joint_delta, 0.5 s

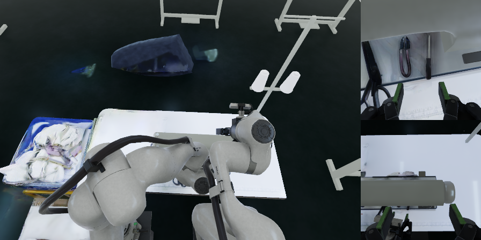R joints -3 -63 -7 -160 -2 127 -5, 353 -283 399, 49 1 -87, 0 -100 -1, 90. L joints -71 7 13 -146 74 160 -115, 276 -181 94, 48 -11 -87, -17 -98 3, 60. Camera -98 -36 1197, 54 -2 -84, 0 -100 2

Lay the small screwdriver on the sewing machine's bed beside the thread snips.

R500500500500500500500501 L502443494453470474538499
